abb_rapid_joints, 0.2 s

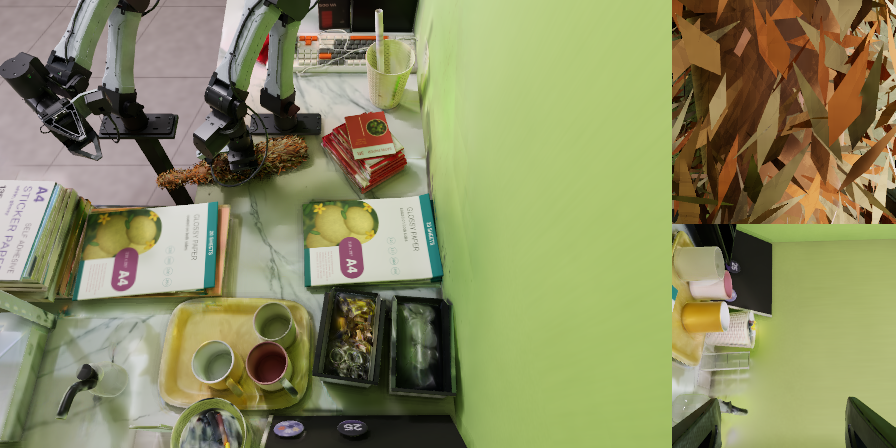R joints -24 49 25 22 -71 -90, 269 -155 268, 68 73 -1, 2 0 100, 63. L joints -35 74 36 -52 0 40, 144 109 25, 0 0 -100, -97 -25 0, 77. Camera 828 345 1014, -45 0 -89, 0 100 0
T_ROB_R: MoveAbsJ [-24.4,49.0,25.3,22.4,-71.3,-90.3], vmax, fine, tool0;
T_ROB_R: g_MoveTo 62.6;
T_ROB_L: MoveAbsJ [-35.1,74.0,36.0,-52.5,-0.1,40.5], vmax, fine, tool0;
T_ROB_L: g_MoveTo 77.4;

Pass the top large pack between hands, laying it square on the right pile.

T_ROB_R: MoveAbsJ [-24.4,49.0,25.3,22.3,-71.3,-90.3], vmax, fine, tool0;
T_ROB_R: g_MoveTo 61.8;
T_ROB_L: MoveAbsJ [-35.3,74.0,36.2,-52.5,-0.2,40.3], vmax, fine, tool0;
T_ROB_L: g_MoveTo 78.7;
